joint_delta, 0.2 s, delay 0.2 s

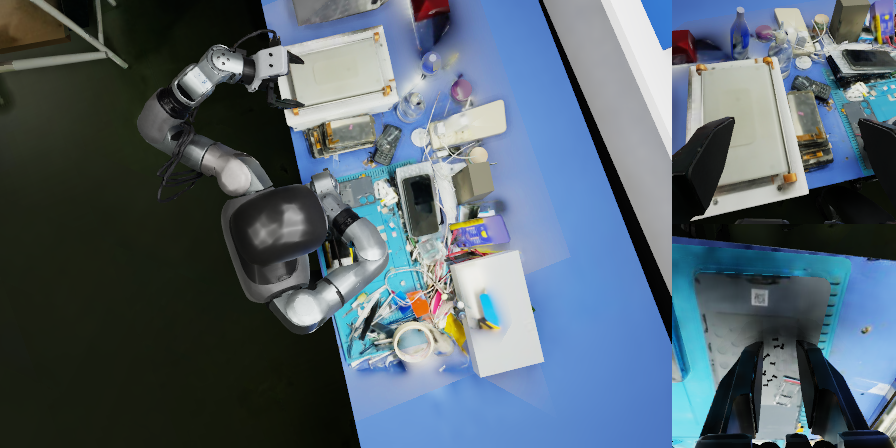R joints -90 2 97 1 -15 24 72, 135 85 14, 0 -1 -100, 7 100 -1, 20. L joints 60 57 108 -31 -83 62 -46, 155 286 272, 77 -29 -57, -34 -94 3, 82. Camera 122 -50 1225, 1 5 -100, 94 -34 -1

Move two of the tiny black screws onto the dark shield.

R503500504500502507495495
